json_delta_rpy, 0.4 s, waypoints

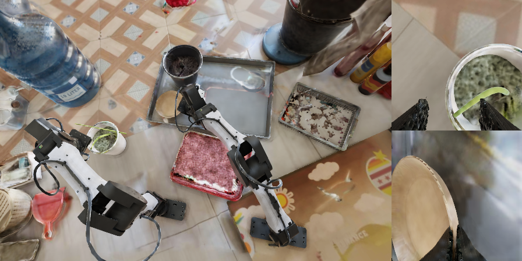R 445 227 47, 39 57 -72, -3 -78 -63, 4. L 159 539 186, 21 36 -91, 95 -28 10, 44. Camera 51 19 891, 32 14 -94, 19 -98 -9

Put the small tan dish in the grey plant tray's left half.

{"right": {"position": {"x": -2.6, "y": 0.1, "z": -22.4}, "rotation": {"roll": 3.2, "pitch": 2.4, "yaw": 0.6}, "grip": 0.00}, "left": {"position": {"x": 0.3, "y": 0.2, "z": 0.0}, "rotation": {"roll": 0.0, "pitch": 0.1, "yaw": 0.1}, "grip": 0.46}}
